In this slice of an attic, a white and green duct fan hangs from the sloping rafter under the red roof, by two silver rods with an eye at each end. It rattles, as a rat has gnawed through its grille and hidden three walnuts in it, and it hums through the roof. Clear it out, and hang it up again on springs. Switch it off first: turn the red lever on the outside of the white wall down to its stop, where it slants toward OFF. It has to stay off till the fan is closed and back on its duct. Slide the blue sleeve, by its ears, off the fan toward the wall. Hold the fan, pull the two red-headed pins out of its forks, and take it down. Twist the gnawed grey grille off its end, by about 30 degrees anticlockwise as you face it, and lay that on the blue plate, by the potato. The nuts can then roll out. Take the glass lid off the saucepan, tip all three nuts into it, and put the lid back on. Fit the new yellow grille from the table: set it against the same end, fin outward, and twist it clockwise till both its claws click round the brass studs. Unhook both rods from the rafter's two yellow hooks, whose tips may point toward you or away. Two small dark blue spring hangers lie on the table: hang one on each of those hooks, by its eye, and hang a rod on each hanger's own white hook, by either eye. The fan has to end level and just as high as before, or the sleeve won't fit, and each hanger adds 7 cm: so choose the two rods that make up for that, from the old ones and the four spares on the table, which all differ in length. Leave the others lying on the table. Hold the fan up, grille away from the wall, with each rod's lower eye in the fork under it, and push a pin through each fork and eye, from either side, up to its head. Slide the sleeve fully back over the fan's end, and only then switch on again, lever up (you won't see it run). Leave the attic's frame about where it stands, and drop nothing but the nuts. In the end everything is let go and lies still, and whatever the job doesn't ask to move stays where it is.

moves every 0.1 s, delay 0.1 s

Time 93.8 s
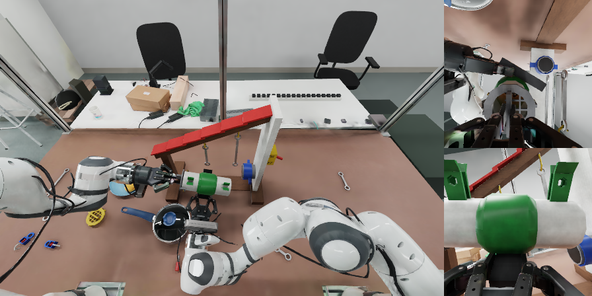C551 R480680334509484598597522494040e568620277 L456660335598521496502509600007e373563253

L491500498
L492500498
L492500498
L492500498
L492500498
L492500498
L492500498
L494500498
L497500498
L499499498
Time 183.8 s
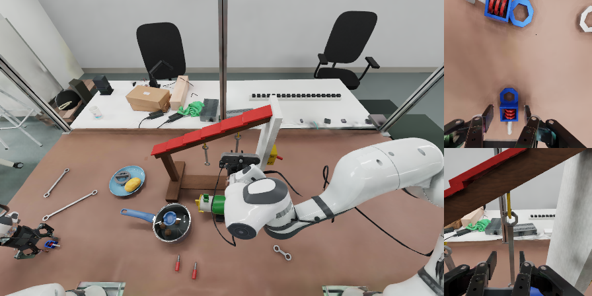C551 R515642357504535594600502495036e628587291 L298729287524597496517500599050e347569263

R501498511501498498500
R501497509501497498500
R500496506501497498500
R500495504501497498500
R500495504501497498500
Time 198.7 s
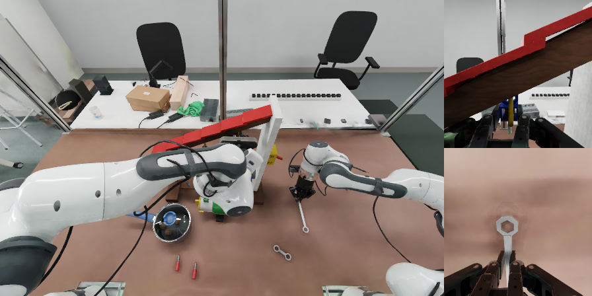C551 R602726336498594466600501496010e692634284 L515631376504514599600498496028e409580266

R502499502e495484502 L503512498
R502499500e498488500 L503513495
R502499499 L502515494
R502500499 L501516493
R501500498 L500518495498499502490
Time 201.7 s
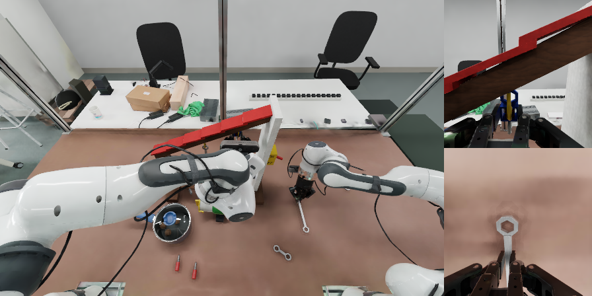C551 R603727337499594465600500497010e690630285 L516630374504512599600499496028e410579265

R499506502501500500522 L502511494496499500490
R498503502501500500522 L502511494496499500490
R498503502501499500512 L502510494496499500490
R499503502 L502510494496499501490
R499503502 L502510494496499501490
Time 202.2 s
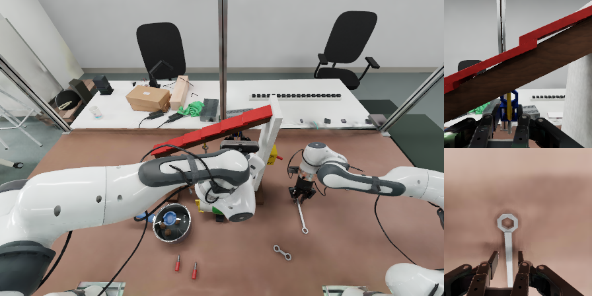C551 R603729336499594465600500497031e690630285 L515630374503512599600499497028e410579264

R499503502 L502510494497499501490
R499503502 L502509496
R499503502 L500506498
R499503502 L500505500
R499503502 L499504501
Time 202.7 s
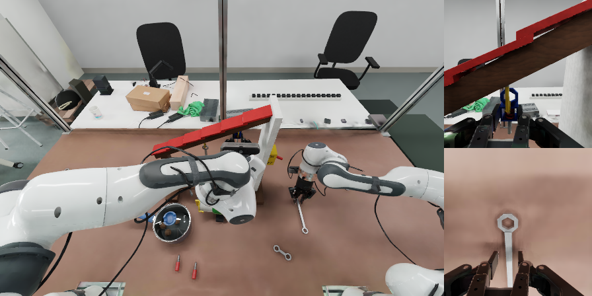C551 R603729336499594465600500497031e690630285 L516632372504513599600499496028e410579264

R499503502 L499504501
R498502502 L499504501
R498502501 L499504501
R497501501 L499504501
R498494503 L499504501
R498489505 L500504501
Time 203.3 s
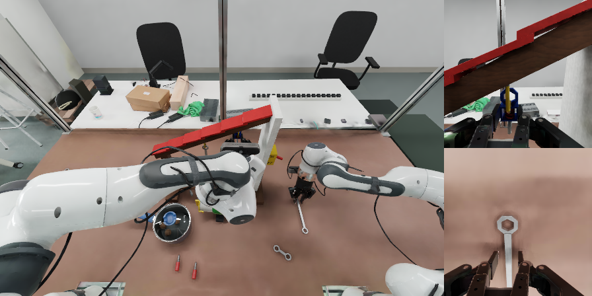C551 R603729337499594466600500498031e690630285 L516632372503514599600499497028e410579264

R498485506 L500503502
R498483506 L501503502
R499485503 L501503502
R500485500 L501503502
R501485499 L501503502
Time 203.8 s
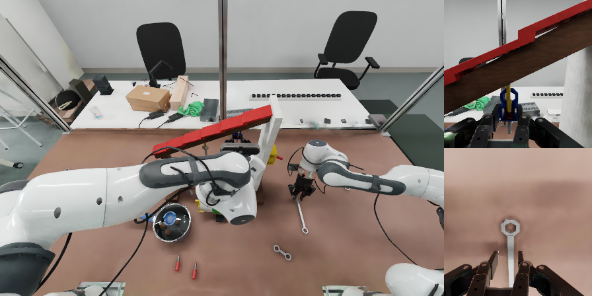C551 R602727339498595468600501497031e690630285 L516632372503514599600499497028e410579264

R501484499 L501503502
R501483499 L501502502
R501483498497501499500 L501502502
R501485497497501499500 L501502503
R502488495497500499500 L501501503
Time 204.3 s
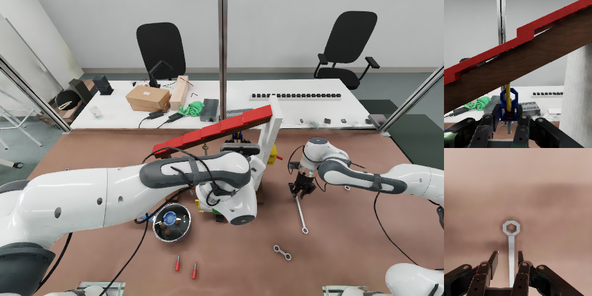C551 R602724341499595469600501497031e690629285 L516633371503514599600500497028e410579264

R502490494496500499500 L501501503
R502490494496501499500 L501501503
R502490494496501499500 L501500503
R502490495496501499500 L501500503
R502491495497500499500 L501500502
R502491494497500499500 L501500502
R502491494497500499500 L501500502
R502491494497500499500 L501500502
R502491494497500499500 L501500502
R502491494497500499500 L501499502
R502491496 L501499502
R502494498 L501499502
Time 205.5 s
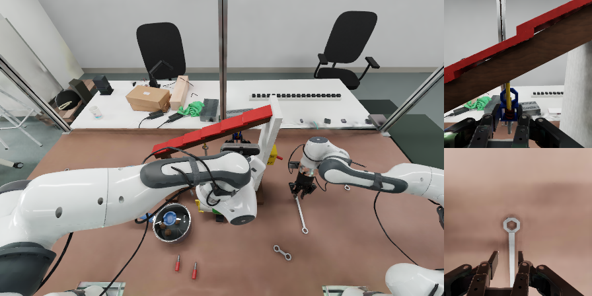C551 R602722340499594467600501497031e690629286 L516633372502514599600500497028e410580264

R502496500 L501500502
R502498500 L501500502
R502499500
hold
hold
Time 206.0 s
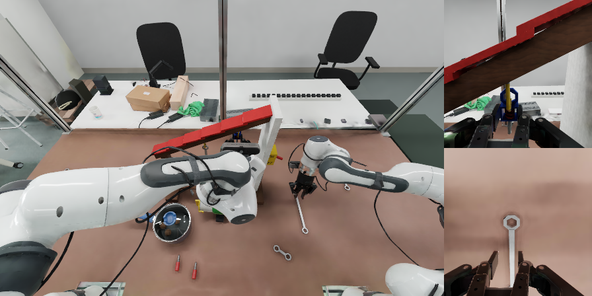C551 R602721340499594466600500497031e690629285 L516633372502514599600500498028e410580265

hold
hold
hold
hold
hold
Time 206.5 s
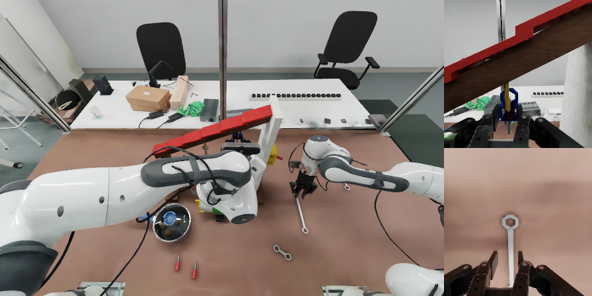C551 R603721340499594466600500497031e689628285 L516633372502514599600500498028e410580265

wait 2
L500500497
L500501494
L500501491
L499501489
L498501488
L496501487
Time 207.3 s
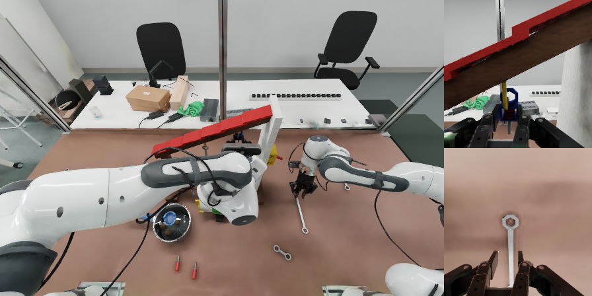C551 R603721340499594466600500497031e689628286 L517633371503515599600499497028e410580265

L495500489
L495499490
L495498491
L495497492
L495497492
L495497492
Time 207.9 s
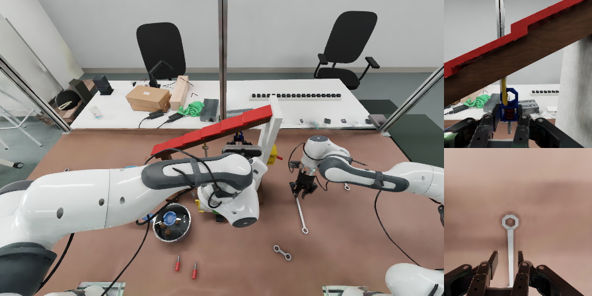C551 R603721340499594466600500497031e689628286 L517634370503516599600500497028e411580264

L495497493
L495496493
L495496494
L495496494
L495496494
L495496494
L495496494
L495496494
L496495495
L497495496
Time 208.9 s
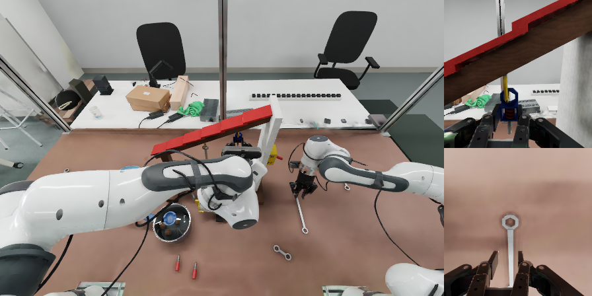C551 R603721340499594466600500497031e689628286 L516634369502515599600501498028e410580264

L498495497
L499495499
L499495500
L499495500
L499495500
L499495500
L499495500
L499495500
L499495501
L499495501
L500496501
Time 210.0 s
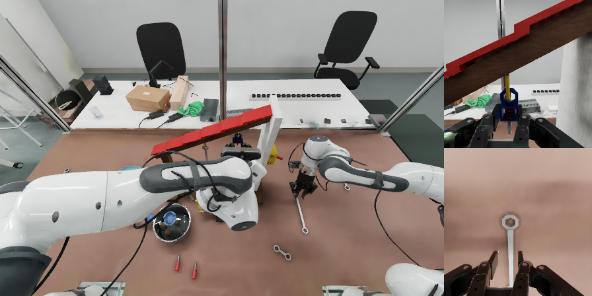C551 R603721340499594466600500497031e689628286 L516634368502515599600501498028e410579263

L500496501
L500496501
L500498499
L500499498
L500501497
L500503496
L500505497
L500508498
L499509500
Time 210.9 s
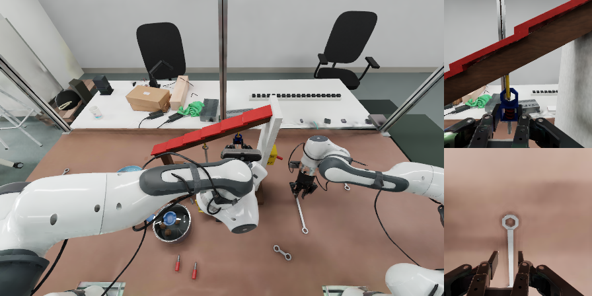C551 R603721340499594466600500497031e689628286 L516634366502515599600500498028e410578263

L499508500
L499507500500501499525
L500506500500501499525
L500506500500501499525
L500506501500501500516
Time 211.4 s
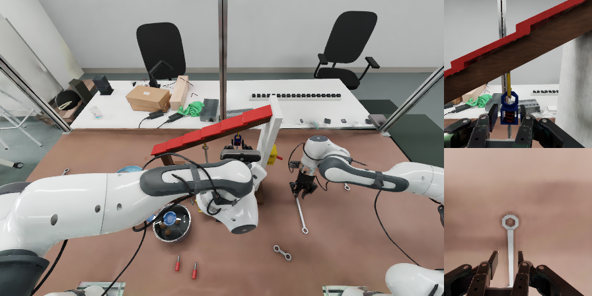C551 R603721340499594466600500497031e689628286 L516635366502515599600500498043e410578262

L500506501
L500506502
L500505502
L500505502
L500505502
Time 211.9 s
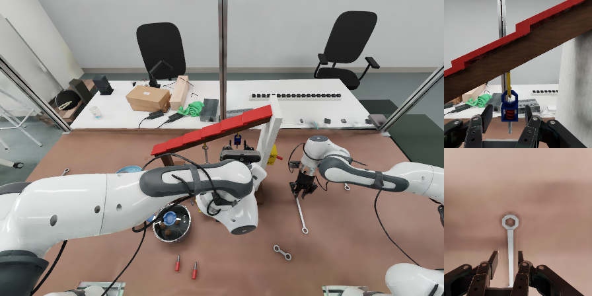C551 R603721340499594466600500497031e689628286 L516635366502515599600500498053e410578262

L500505502
L500506502
L500505502
L501504502
L502503502
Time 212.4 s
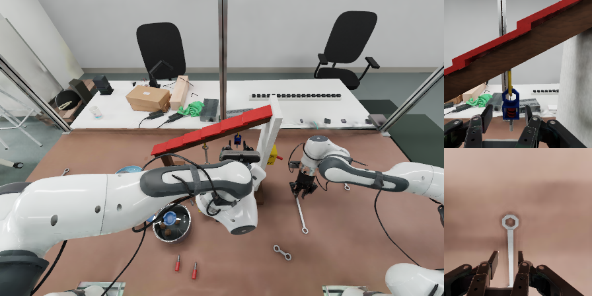C551 R603721340499594466600500497031e689628286 L515636366502515599600501498053e410578262

R492494490504500500500 L502502502
R485487480507500500500 L502502502
R479481470511500500500 L502501493
R478475463515501499500 L502500484
R483474461517501498500 L502498476
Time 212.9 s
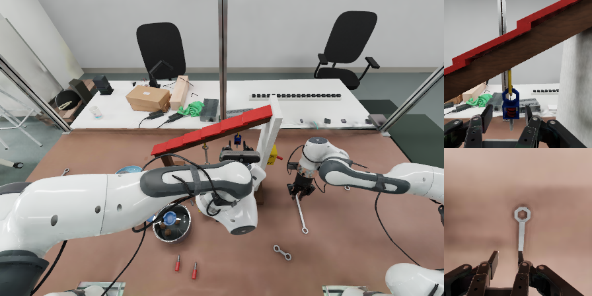C551 R596718336497595469600502498031e690627285 L516636365502515599600501497053e410578262

R484474462518502497500 L495498471499499501500
R484474465519502497500 L488500468498498502500
R482474468520502497500 L483502468497497503500
R490481479516501497500 L485502477497498503500
R487480485517501497500 L476506483495496506500
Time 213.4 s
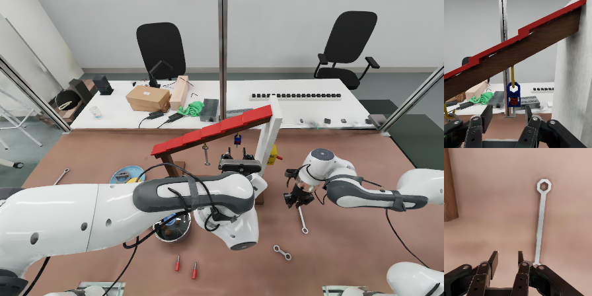C551 R586710322497599485600502498031e693622280 L514635355502516599600502498053e408575257

R482479490518502498500 L468510488493494510500
R475474491520503498500 L460514489491493513500
R481479494516502498500 L470511492492495511500
R476479498517502498500 L468511492492495511500
R471478504518502498500 L464511491491494512500
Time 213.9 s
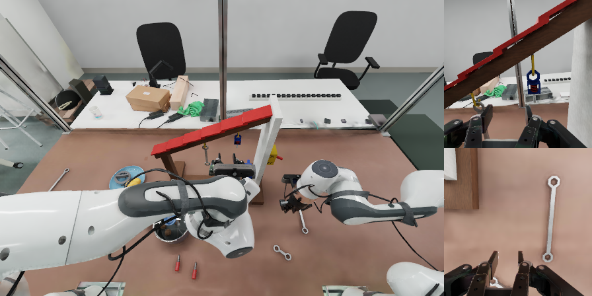C551 R577703315498600498600502499031e691617280 L503638351493522597599511505053e404571254

R464475506520502498500 L459513489490493514500
R472479507517502498500 L469510491492495511500
R470478509517502498500 L468510491491496511500
R469476513518503499500 L465511490490495512500
R463473517519503499500 L459513488489494514500
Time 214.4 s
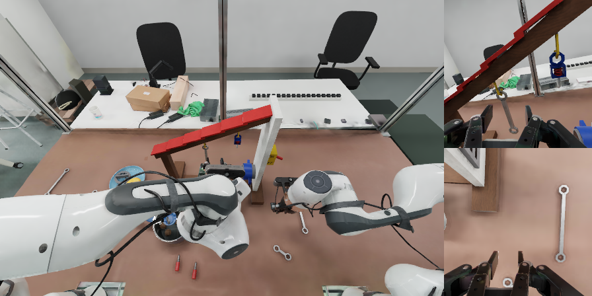C551 R565697314500599512600500499031e682611286 L490643348482529594596524511053e401569251

R471476517516503500500 L469509491492496511500
R468475517517503500500 L468509490491496510500
R465473519518503500500 L465511488489496511500
R460470519519503500500 L459513487487495512500
R469474517516503500500 L468509490490496510500
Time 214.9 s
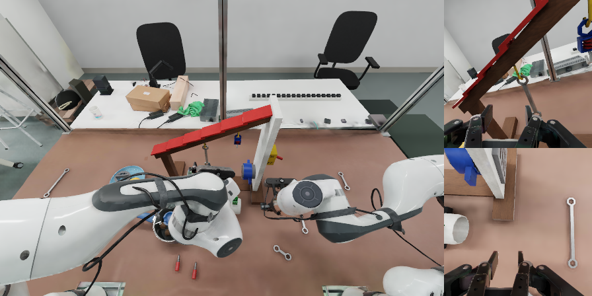C551 R553691315500597525600500500031e671605291 L477647345470536588591537515053e397567248

R467473517517503500500 L467508490490496509500
R467471519518504500500 L465510488488496510500
R463469520520504500500 L460512486486496510500
R470472518517504500500 L468509489489497508500
R468471517518504500500 L466508490489497508500
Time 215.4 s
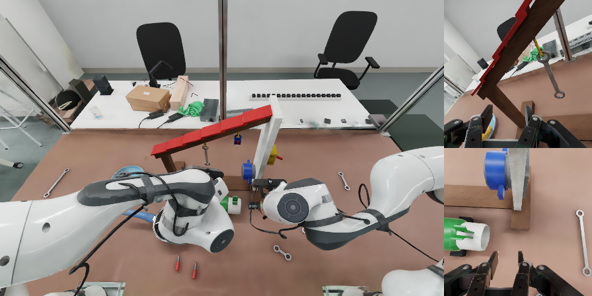C551 R540685317500593538600500500031e658598294 L463652342460543581586549516053e393565246

R467470518518504500500 L464510489487497508500
R463469519519504500500 L459512487485497509500
R470474519517504500500 L467509490488498507500
R467474519517504500500 L465508491488498506500
R465472519518504501500 L464510490487498506500
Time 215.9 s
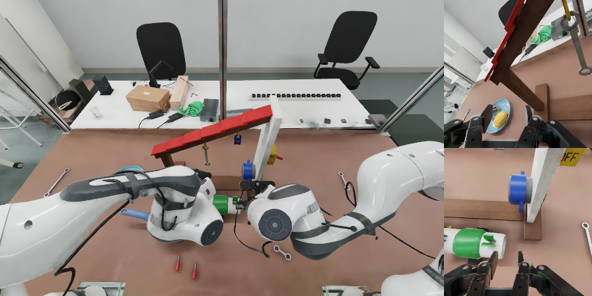C551 R528678318500587550600499501031e644592293 L449656338451549572580559514053e389563243

R462469520519504501500 L460512488485498506500
R469473518516504501500 L469509491487499505500
R468472518517505502500 L468510492487499504500
R466470520518504502500 L467511491486499503500
R462469521519504502500 L463514490485499503500
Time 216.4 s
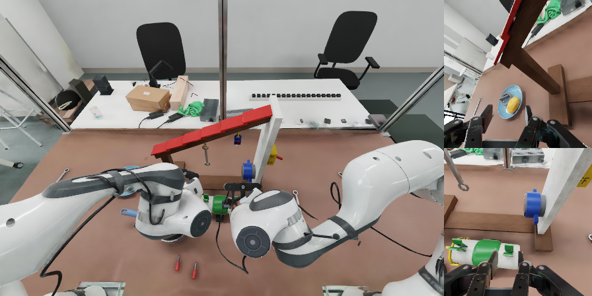C551 R515672320501579561600498500031e630587291 L434660334443554562574567510053e385562239

R470473519516504502500 L471511493487500501500
R469473523517504502500 L470511492487500500500
R468473528518504502500 L468511491486500500500
R465474533520504502500 L463512489485500500500
R472478528516504502500 L471509492488501500500
